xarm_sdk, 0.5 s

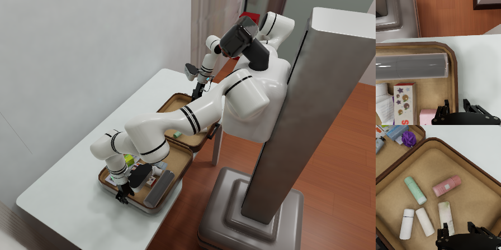R 287 -166 98, 19 19 -96, 65 -76 -2, 44. L 318 409 50, 0 0 -100, 7 100 0, 32. Camera -72 711 894, 29 -64 -71, -91 -42 0
right.set_servo_cartesian([287.3, -166.1, 97.9, -178.7, -15.7, 40.3])
right.set_gripper_position(608)
left.set_servo_cartesian([318.1, 408.9, 49.9, 179.8, 0.1, 176.1])
left.set_gripper_position(442)

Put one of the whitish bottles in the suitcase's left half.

right.set_servo_cartesian([278.5, -154.7, 101.0, -179.6, -17.8, 46.6])
right.set_gripper_position(659)
left.set_servo_cartesian([317.8, 409.4, 42.6, 179.6, 0.0, 176.1])
left.set_gripper_position(436)
